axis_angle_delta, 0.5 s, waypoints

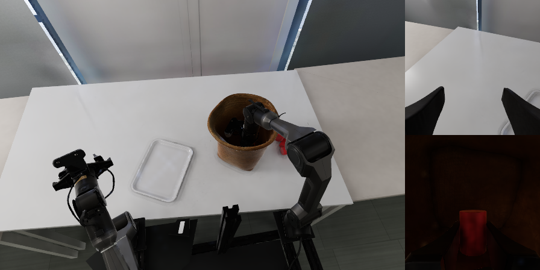R 308 -177 78, -1 -4 -100, 87 -49 1, 34. L 172 393 280, 75 44 -50, 46 -88 -10, 79. Camera -182 21 972, 53 -1 -85, -6 -100 -2

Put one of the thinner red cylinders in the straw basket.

right position: 0.3 -0.2 -2.3; rotation: -0.92 0.39 -0.01 1.5; gripper: 0.0
left position: 0.0 0.0 0.0; rotation: 0.43 0.90 0.04 0.1; gripper: 8.0
